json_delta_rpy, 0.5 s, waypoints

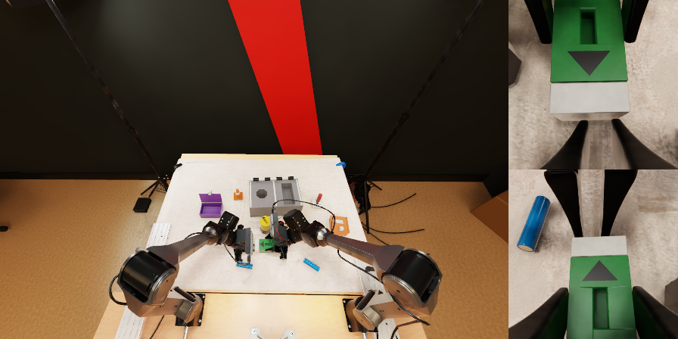R 218 14 48, -1 70 -71, 100 2 0, 44. L 210 86 22, -1 -61 -80, -100 -2 3, 15. Camera -68 43 876, 63 4 -77, 2 -100 -3

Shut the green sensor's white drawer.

{"right": {"position": {"x": 0.1, "y": -0.4, "z": 8.9}, "rotation": {"roll": 0.1, "pitch": -0.1, "yaw": -0.2}, "grip": 0.00}, "left": {"position": {"x": 9.3, "y": 12.5, "z": 10.2}, "rotation": {"roll": -2.1, "pitch": -1.7, "yaw": 1.0}}}
